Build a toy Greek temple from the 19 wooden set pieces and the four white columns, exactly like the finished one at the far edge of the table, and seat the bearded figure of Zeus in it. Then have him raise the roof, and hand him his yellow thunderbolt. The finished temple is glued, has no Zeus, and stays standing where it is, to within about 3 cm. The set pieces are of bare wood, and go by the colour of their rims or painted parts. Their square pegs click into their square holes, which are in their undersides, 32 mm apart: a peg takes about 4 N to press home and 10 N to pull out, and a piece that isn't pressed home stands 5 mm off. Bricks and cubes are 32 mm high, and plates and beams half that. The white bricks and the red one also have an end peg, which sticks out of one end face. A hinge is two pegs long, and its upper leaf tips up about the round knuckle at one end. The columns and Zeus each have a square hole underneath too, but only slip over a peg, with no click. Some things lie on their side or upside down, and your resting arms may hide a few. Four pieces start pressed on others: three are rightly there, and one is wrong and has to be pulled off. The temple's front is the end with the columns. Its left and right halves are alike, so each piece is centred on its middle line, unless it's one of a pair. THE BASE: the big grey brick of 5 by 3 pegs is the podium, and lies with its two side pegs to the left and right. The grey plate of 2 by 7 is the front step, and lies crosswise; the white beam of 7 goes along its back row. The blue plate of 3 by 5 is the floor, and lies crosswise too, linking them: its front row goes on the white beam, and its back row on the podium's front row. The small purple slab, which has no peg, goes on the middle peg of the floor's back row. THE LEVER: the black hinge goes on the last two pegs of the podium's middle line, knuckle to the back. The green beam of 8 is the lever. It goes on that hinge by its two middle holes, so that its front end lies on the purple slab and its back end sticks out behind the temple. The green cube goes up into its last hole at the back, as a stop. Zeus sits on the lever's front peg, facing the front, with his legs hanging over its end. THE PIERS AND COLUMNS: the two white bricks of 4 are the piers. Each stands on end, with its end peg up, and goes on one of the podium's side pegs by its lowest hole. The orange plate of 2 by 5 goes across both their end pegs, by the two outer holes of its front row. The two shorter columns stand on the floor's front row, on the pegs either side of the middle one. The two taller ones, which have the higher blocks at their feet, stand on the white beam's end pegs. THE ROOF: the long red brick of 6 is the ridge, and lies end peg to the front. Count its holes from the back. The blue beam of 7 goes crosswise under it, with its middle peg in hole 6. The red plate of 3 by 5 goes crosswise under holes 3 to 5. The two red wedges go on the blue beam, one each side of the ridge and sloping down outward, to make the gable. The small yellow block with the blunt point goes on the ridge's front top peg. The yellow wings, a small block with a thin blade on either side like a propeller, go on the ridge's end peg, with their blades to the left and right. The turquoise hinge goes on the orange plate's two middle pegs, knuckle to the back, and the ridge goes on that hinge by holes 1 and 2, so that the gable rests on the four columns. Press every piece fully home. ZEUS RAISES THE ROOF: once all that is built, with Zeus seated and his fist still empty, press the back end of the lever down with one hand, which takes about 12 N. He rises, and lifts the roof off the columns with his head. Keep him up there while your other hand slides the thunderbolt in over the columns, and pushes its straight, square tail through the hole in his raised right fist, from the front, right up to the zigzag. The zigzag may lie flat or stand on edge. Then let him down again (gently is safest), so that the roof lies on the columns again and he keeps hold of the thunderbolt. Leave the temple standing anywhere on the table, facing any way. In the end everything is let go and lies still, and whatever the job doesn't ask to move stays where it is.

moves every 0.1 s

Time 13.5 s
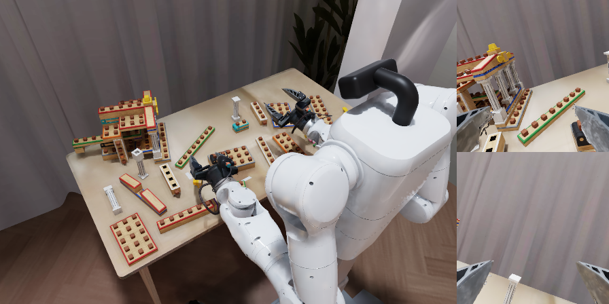C545 R542681504432485572573470562088e638690393 L481701447458511590589527538088e546686319

R500493503505501495500 L498490501498501505500
R499487507509502490500 L496481502495501510500
R498484507512502488500 L496478503494502514500
R498485505513503487500 L497481504494502515500
R498488505513503487500 L497483503493502515500
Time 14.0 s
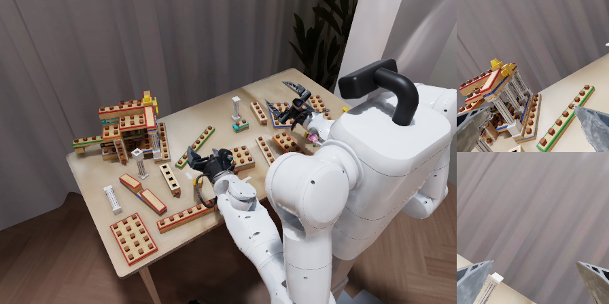C545 R542676507433486573566445551088e640690398 L479693447458511590582548532088e541686318

R498487504512502487500 L498483503493502516500
R498489504507502484500 L498484503491502514500
R498490503503501483500 L498486502489502511500
R498487503502500483500 L499484502488503510500
R498488503502501482500 L499485503486503509500
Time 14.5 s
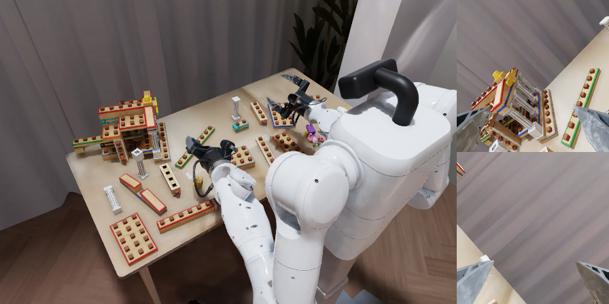C545 R542673509432502574546423544088e643689407 L478687448458521588570570516088e530685317

R498487503502500482500 L498485503486503509500
R497487502502499482500 L498484503487503509500
R498486503502498482500 L499485502486504509500
R497486502502497483500 L499484503486505508500
R498486503502497482500 L498485503486505508500
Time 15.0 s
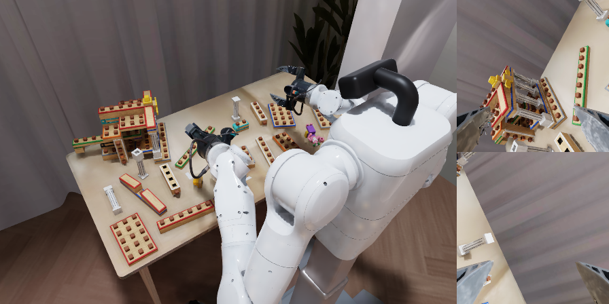C545 R542670511435524572516412544088e647684424 L476681449459538583559580491088e511681321

R498487503501496482500 L498485503487505509500
R498486503502496483500 L498486502486505508500
R499486503502496483500 L498486502486506508500
R499487502501494482500 L497485502487507508500e470484520
R499486503501494482500 L497486502486507507500e474485522
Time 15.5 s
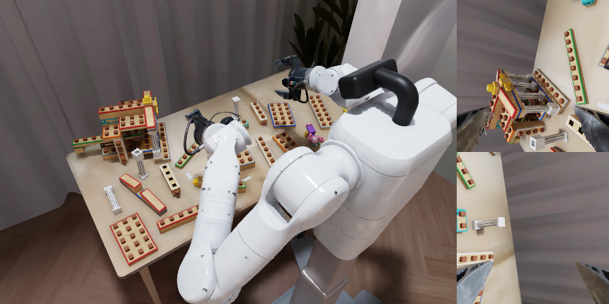C545 R542666512441546567482412545088e648673446 L476674449462554575545582464088e491671330

R501485503497496484500 L496485502486506505500
R501484502492498486500 L494483502486505504500
R502482502490500488500 L494481502486502500500
R504482500489501488500 L493479502485500496500
R505485497488501488500e502430539 L492477502485499494500
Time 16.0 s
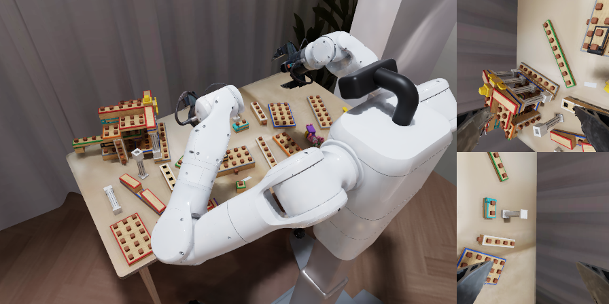C545 R544662510453569555462428558088e641659463 L474667449466571561543570442088e478660344

R507486497488501488500 L492478501485499494500e463419515
R508489503495502492500 L489487498491498498500
R505491501496501493500e501458510 L489490498492498498500
R505498494492500491500e499454508 L495492497489499495500
R507492501494502492500 L490486498491498497500
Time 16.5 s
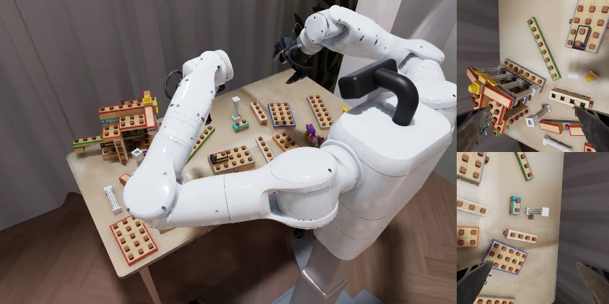C545 R547659507467585540451448570088e642629473 L472658449474586544549551430088e467631350

R505494502497501495500 L493494498495498499500
R503496500498501496500 L494496497495499499500
R502498497496500496500 L496497495494499498500e499478501
R502497498496500496500 L493494496495499498500
R503497499496501495500 L494496496495499498500
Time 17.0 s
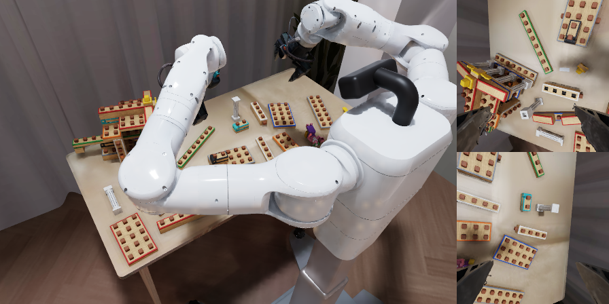C545 R548658506473590535449456574088e641620474 L469656448476590537552544426088e466620351

R503497498496501495500 L494496496495499498500
R503496499497500496500 L495496496495500498500
R502498500 L496498498497500499500
L498500499
hold
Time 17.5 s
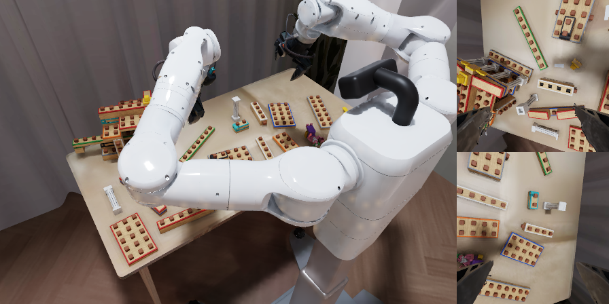C545 R549657505478593531447462576088e640613474 L468654447478593531553538424088e467614351

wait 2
R512500508499500499500 L490500492499500499500
R525500516 L480500484
R530500519499502499500 L476500482499499499500
R529500518e521495491 L477500483498499499500e502492482
R530500519498500499500e521493490 L476500482e502490482
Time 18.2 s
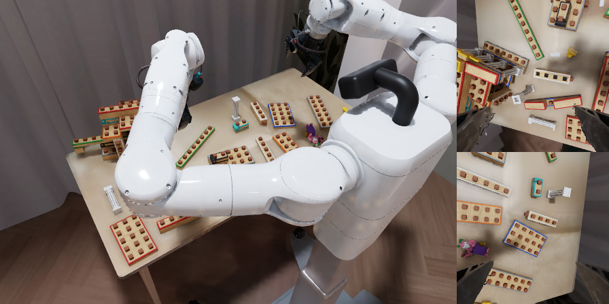C545 R561657512480594528446465576088e648613471 L458655439480594529553535423088e467614345

R530500520 L475500482
R529500520 L477502482499500499500
R530501520499501499500 L476501482498500498500
R529500519 L476501482
R529500518498501499500e513496492 L477500483e503494487
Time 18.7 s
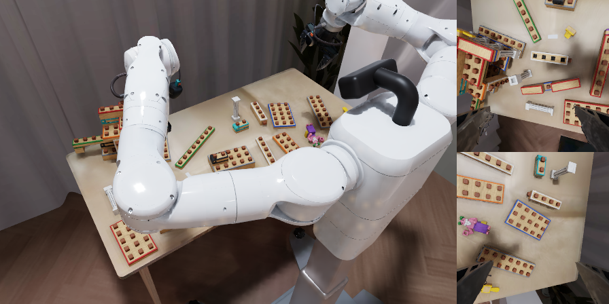C545 R576657522481595526445468577088e655613467 L447655430481595527554532422088e468613337

R531501519e512495492 L476500481499499499500e503493487
R530500520 L475500482
R529500519499501499500 L477501482498499499500
R530500519498501499500 L476501481
R529501519 L476501482499499499500
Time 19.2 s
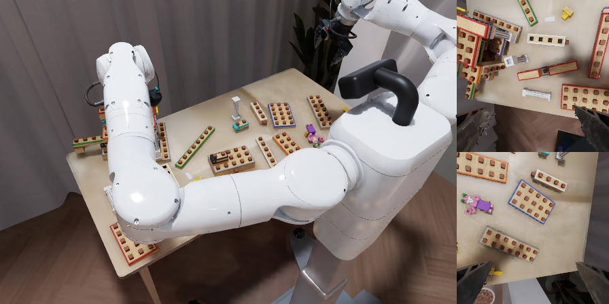C545 R590658531483595524445470578088e660613464 L435655421483595524554530421088e469612332

R530501519498501499500 L476501482
R530501518 L476500482499500499500
R528501517 L478500483498499499500e502495497
R518500511 L486500490e501493498
R514500509499501499500e500493499 L488500492
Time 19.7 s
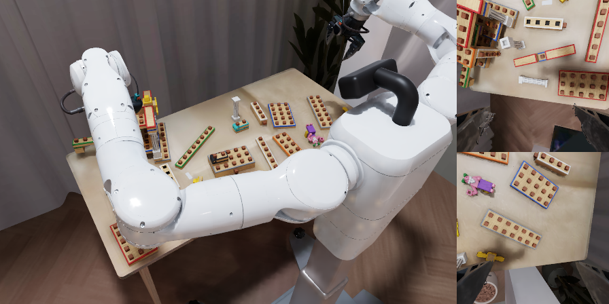C545 R602658538484596523445472578088e661613463 L426655414484596522555528421088e469612330

R514500509e500492499 L489501491
R515499509 L489500491500500499500
R512500507 L490500493
R509501506 L492500495
R508501505 L495500496
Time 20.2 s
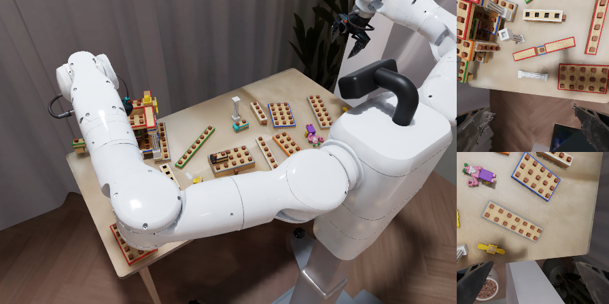C545 R608658542485596522444473579088e661611463 L421655410484596522555527421088e470611329

R508501504499501500500 L495501496e501493500
R508501504 L495501495499499499500e501492500
R507501504e499493500 L494500495
R505501503e499492499 L496500497
R504499502 L498500499
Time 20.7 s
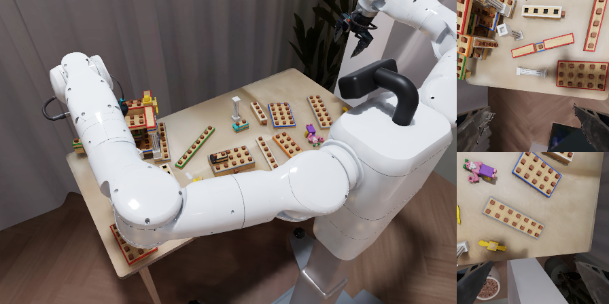C545 R611658544485597521445474579088e661610463 L419656408485597521556526421088e470610329

hold
hold
hold
R490507491499505501467
R481515482498510502467
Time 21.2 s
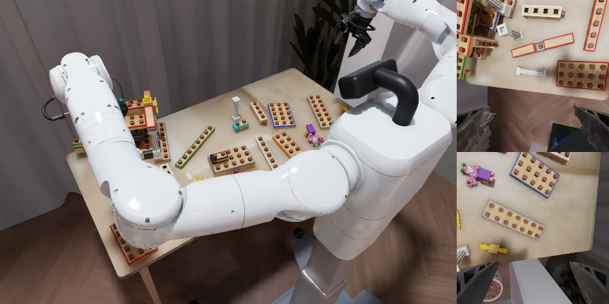C545 R608659542485596522450473583067e662610462 L418656408485597521556526421088e470610329

R486513484499507501480
R487514483499508501500
R482516480499512502500
R482516480498510502500
R483517480498511502500
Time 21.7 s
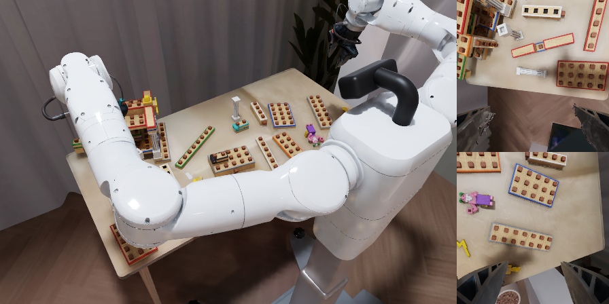C545 R599666533485596523468474591056e663612461 L418656408485597521556526421088e470610329

R481519479498514503500
R485515482498510502500
R485515482498511502500
R481517479498515503500
R486513483499509501500
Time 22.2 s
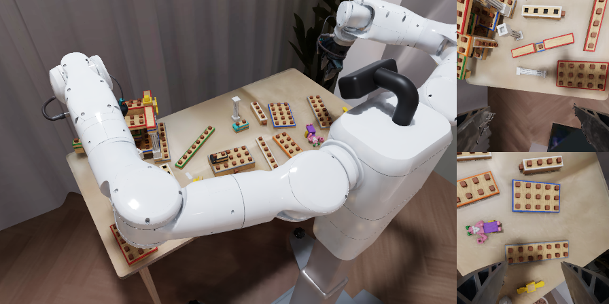C545 R591673525486596523491475597056e663613462 L418656408485597521556526421088e470610329

R485512484499509501500
R480515481498515503500
R486512484499509502500
R495512488500516500500e483441494
R494515484500521501500e477448495
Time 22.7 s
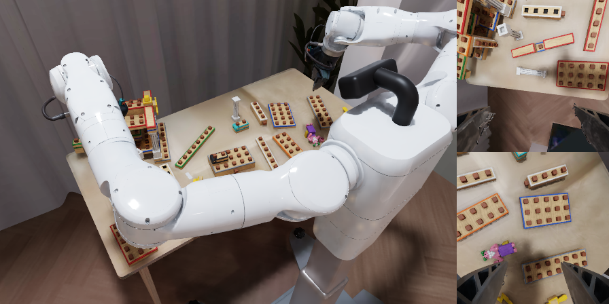C545 R580679516484596523509479597056e658601463 L418656408485597521556526421088e470610329

R497513487500516500500e480462496
R494516484499518500500e482478501
R488518481499519501500
R490513485499510500500
R486512484499509501500e480487504
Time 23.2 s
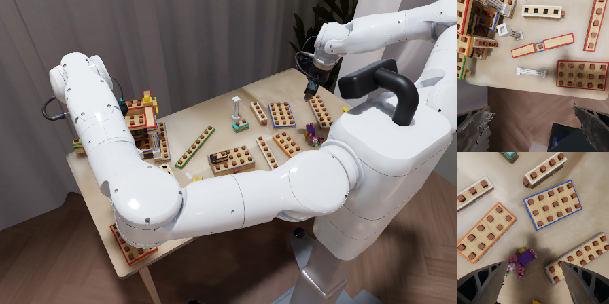C545 R575686508488596525536481591056e649593464 L418656408485597521556526421088e470610329

R480515481498515504500e470479503
R490511487499509501500
R490512487499509500500
R482516481499515503500
R488512485499509501500
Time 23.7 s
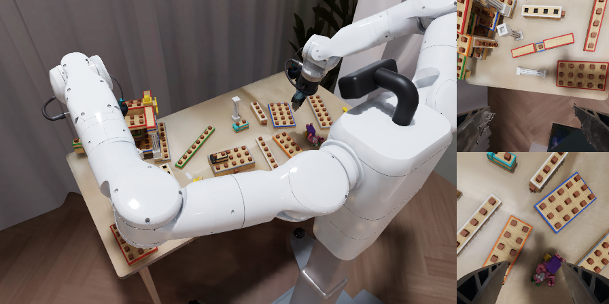C545 R567693500489596525557486581056e637586466 L418656408485597521556526421088e470610329

R488512484498509501500
R481515481498515503500
R486512485499509502500
R486513484499509502500
R480516480499514503500
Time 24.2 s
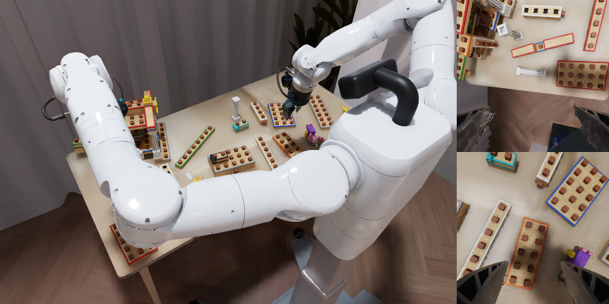C545 R559699492490596526575490566056e627587468 L418656408485597521556526421088e470610329

R484513483499509501500
R485513483498509502500
R480516481498513503500e485522511
R484515483498510502500e490525512
R482517481498510503500
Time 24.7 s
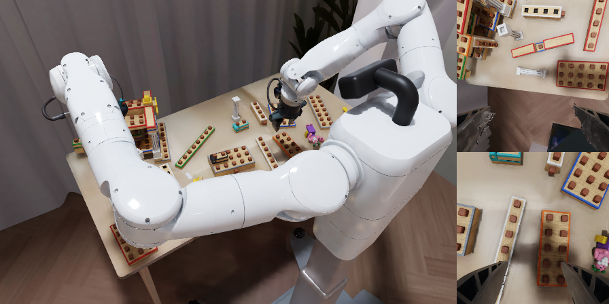C545 R551706484492596526587494549056e618594472 L418656408485597521556526421088e470610329

R481518482499512503500
R482519480498510502500e487531510
R490510490499505501500e502530510
R493512492498504502500
R493514496499505502500
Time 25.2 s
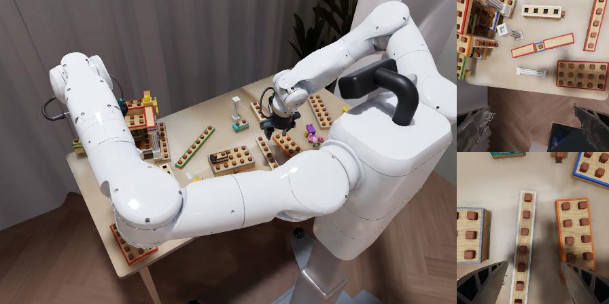C545 R545713479492596526593498537056e614605475 L418656408485597521556526421088e470610329

R495515496499504501500e501525505
R496512497499503501500e505527506
R496511495498503502500
R496508497499502501500
R497507499499502501500
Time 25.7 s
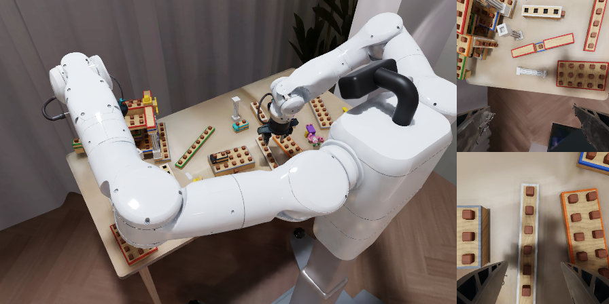C545 R544718478492597525595499532056e613613477 L418656408485597521556526421088e470610329

R497507498499502501500e504520502
R497508498500503501500e505523502
R497507496
R498503498
hold
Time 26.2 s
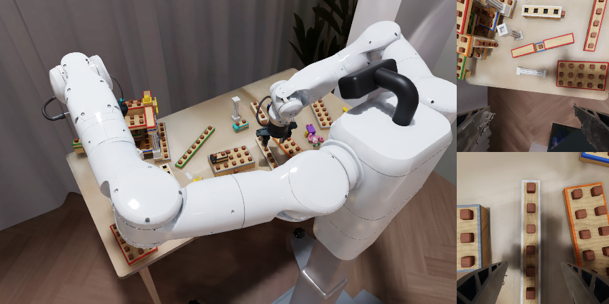C545 R543721477492597525596500530056e614619477 L418656408485597521556526421088e470610329

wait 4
R499512499
R499522499
R502520498
R502516500e502518500
R500515501e503519500
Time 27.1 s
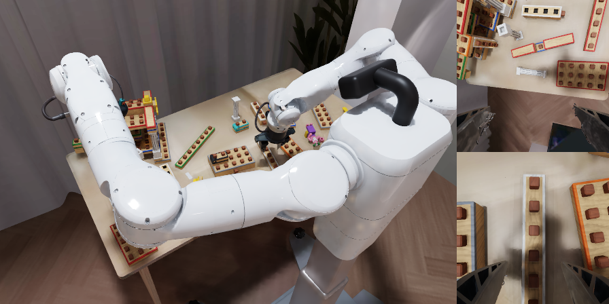C545 R542728477492596526595500530056e613624477 L418656408485597521556526421088e470610329

R501515499
R501508500
R500506500
R500507500
R501509500
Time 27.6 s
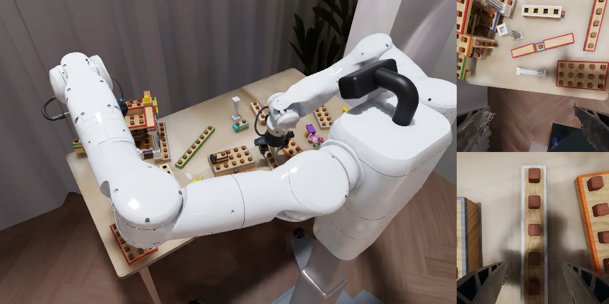C545 R542732478492596525596501529056e612628477 L418656408485597521556526421088e470610329

R501509501
R501509501e501509499
R501508500e502509499
R501505499
hold
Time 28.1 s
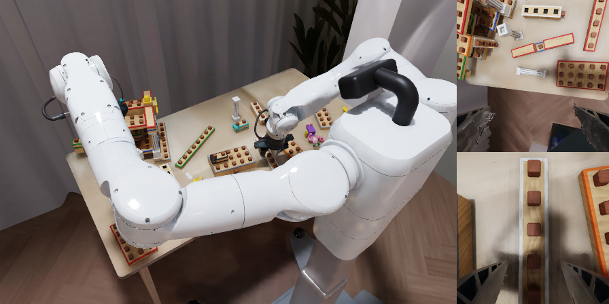C545 R542736478492596525596500529056e612631477 L418656408485597521556526421088e470610329

hold
hold
hold
R500500500499500500460 L506510506504496498467
R500500500499500500460 L512520513508491496467
R500500500500500500460 L516525514509489495480
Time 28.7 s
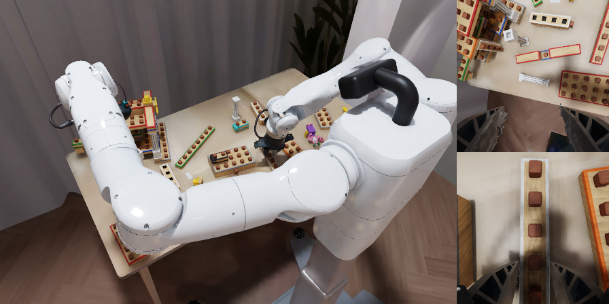C545 R542736478492597525596500530031e612631477 L420659411486595526562529427059e470611328

R500500500500500500470 L517525514510489495500
R500500500500500500470 L516524514510489494500
R500500499500500500470 L516524513510488494500
R501485500 L515522513510488495500
R501470501 L515522512510489495500
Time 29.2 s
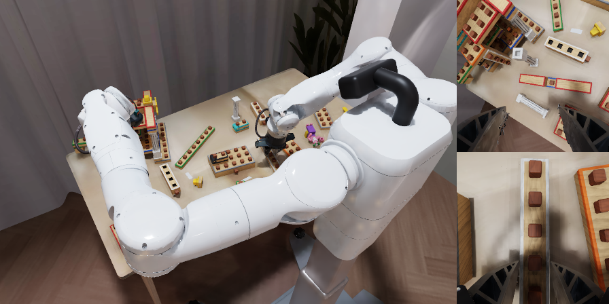C545 R543734477493597524596500529031e613630477 L428671419487590542579535449055e472617322

R498475503 L510514506506494496500
R505483512500501501490 L508512503504495497500
R517485521e525498501 L507511508506492497500
R519482527501502500490e529498500 L510515508506492496500
R519488525500502501490 L510515507506492496500
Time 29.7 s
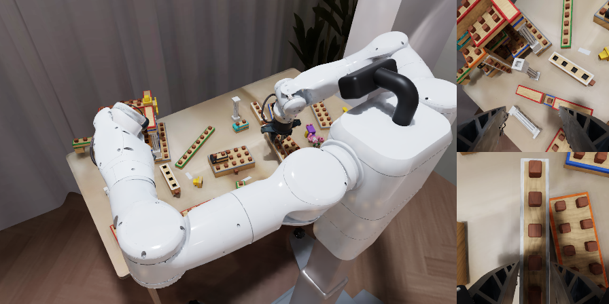C545 R549724486493597524596500528031e624626477 L433678424487584552588534467055e473619318

R521492526500502501490 L510515506506492496500
R522493529 L510514507507492496500
R522495529501502500490 L509515507507492496500
R523496529501503500490 L510515506506492496500
R523496529500503500490 L510515507506492497500
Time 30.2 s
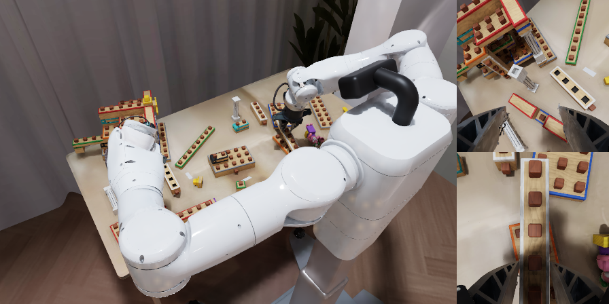C545 R561721499493597524597501525031e635624476 L437684429483578561594531486055e474621316

R523497529500503500490e519504495 L510514507507493497500
R524497531501503500490e518505495 L511515507507493496500
R523498528500503500490 L509515507506492496500
R522497529 L510515508506492496500
R523496530501503500490 L511515508507492496500
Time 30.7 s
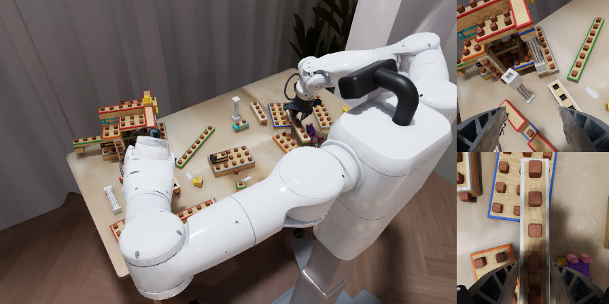C545 R573720513494597525598500521031e643624474 L441691433478570568596526504055e474622316

R523495530501504500490 L511516507507493496500
R523496529 L511516508506493496500
R524497530500502500490 L511516509506492496500
R523497528500503500490 L511516509507493496500
R522497528501503500490e506505497 L511517508506493496500
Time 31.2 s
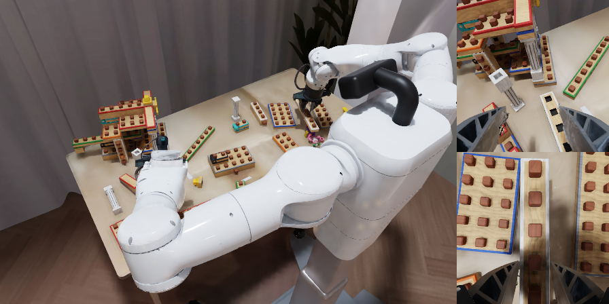C545 R584719527495597525599500517031e646624472 L445698438472562573596518521055e472624320

R523497529501503500490e505506498 L510517508506492496500
R524499528500503500490 L511517509507493496500
R524499529 L509519508506493496500
R523500528500503500490 L507519508506492496500
R520500524500503500490 L507516508505493497500
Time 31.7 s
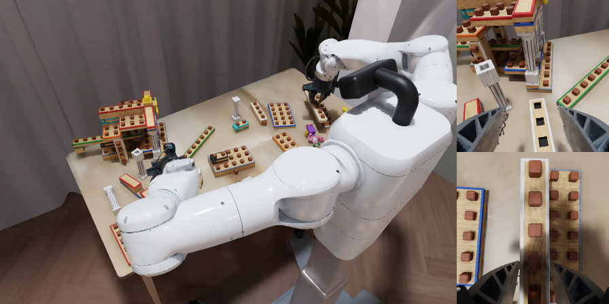C545 R596719541496597525599500513031e647626472 L449706443466555576593507537055e470627328

R514500518 L505513505503496498500e498511509
R509506512 L502512505503497498500e499512508
R506510509 L498511506503496499500
R506512506500501500490 L499510506502497499500
R506510505 L499508505502498499500
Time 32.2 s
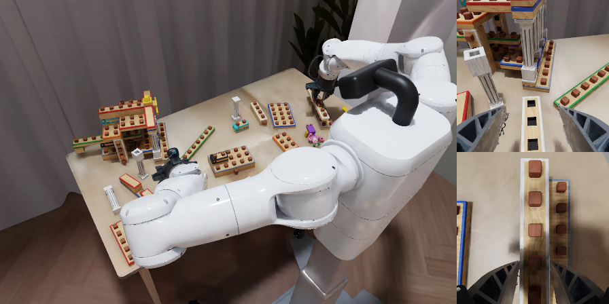C545 R600722546496597525599501512031e645627473 L451712446463552577591503542055e469631333

R505508504 L498506504502498499500
R504506504 L499506503501498500500
R503506503 L499505503501498500500
R503507503 L499505503502498499500
R503507503500501499490 L498506503
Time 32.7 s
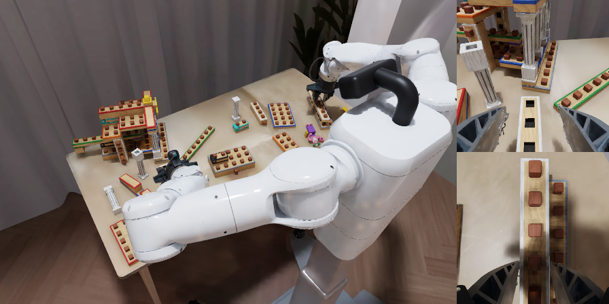C545 R601725548496597526599501511031e643628473 L450715448461551577589500545055e468633336

R503504502 L499503502
hold
hold
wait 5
R500503498
R500505496
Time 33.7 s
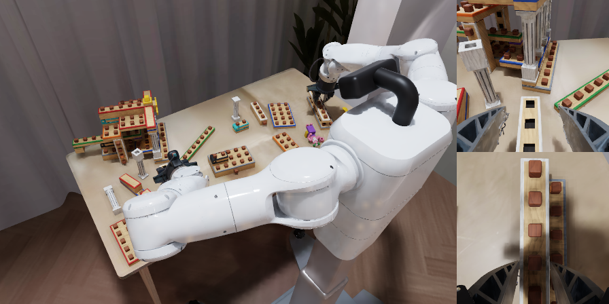C545 R602726548497597526599500511031e643629473 L450716448461550577589500545055e468633337

R500507494
R500505496
R501505498
R500506500
R500506500
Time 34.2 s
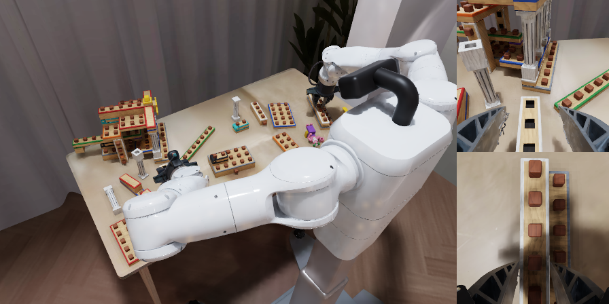C545 R601729547497597526599500511031e643630473 L450716448461550577589500545055e468633337

R500503499
hold
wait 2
R501503498
R502506496499499499490
R502507495
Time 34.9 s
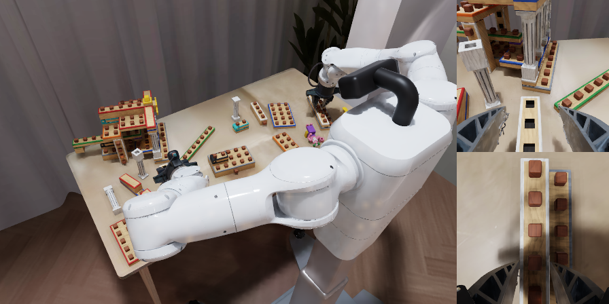C545 R601730547497597526599500511031e643630473 L450716448461550577589500545055e468633337

R503508494498499499490
R504510493
R505512491497499498490
R504511491498500498490
R505512491498500498490
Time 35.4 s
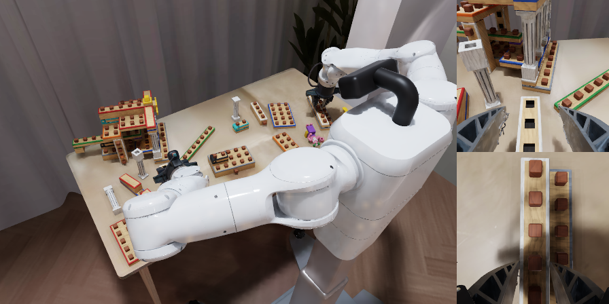C545 R601730547498597526599500511031e642630473 L450716448461550577589500545055e468633337

R505514490497499498490
R505515490497499498490
R506516489497499498490
R506517488497499498490
R506517488497499498490
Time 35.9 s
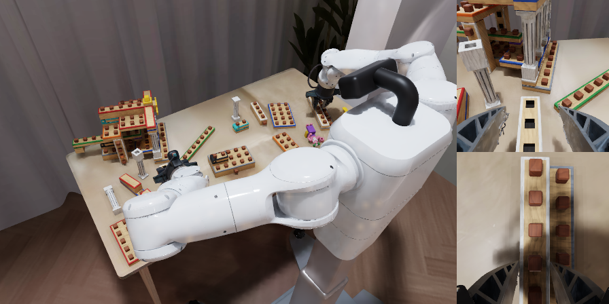C545 R602732547498597525599500511031e642631473 L450716448461550577589500545055e468633337

R500500500500500500490
R500500500
R501501498
hold
hold
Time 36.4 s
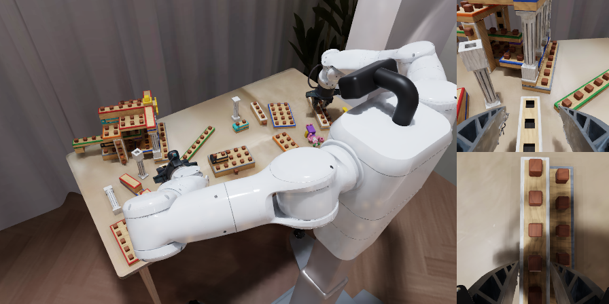C545 R602732546497597526599500511031e642631473 L450716448461550577589500545055e468633337

hold
L495511503501499500500
L491520506
L493518505
L494514505
L496514506
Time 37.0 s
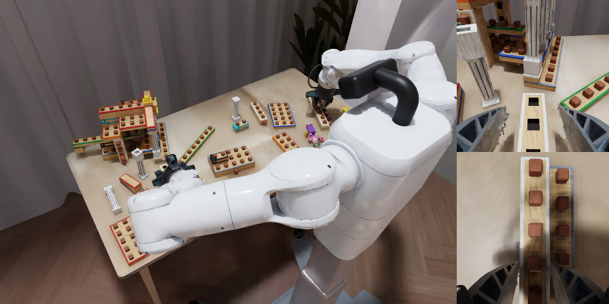C545 R602732546497597525599500511031e642631473 L447722450460550577589500546055e468637342

L497513506
L498507503
L498505503
L498506503
L498507504
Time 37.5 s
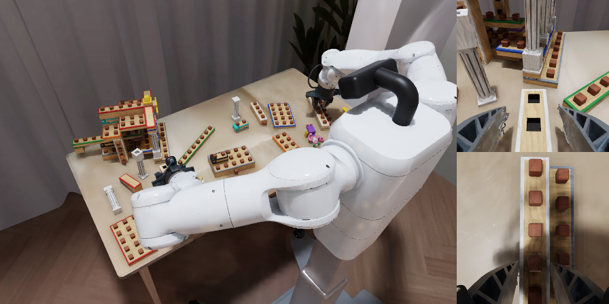C545 R602732546497597525599500511031e642631473 L446726452460550577589500546055e468639346

L498506504
L498506504
L498506504
L499504503
hold
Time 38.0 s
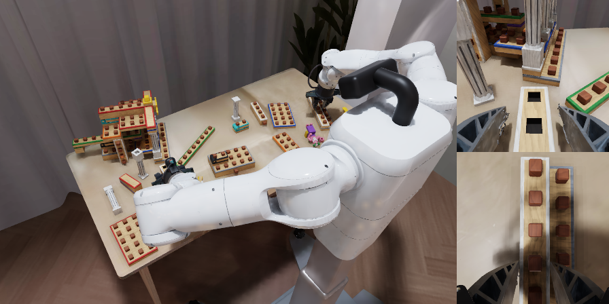C545 R602732546497597525599500511031e642631473 L445729454460550577589500546055e469641348

hold
hold
R500501499499500500514 L500499501501500501460
R500501499499500500510 L500500500501500501460
R500500500500500500507 L500500500500500500460
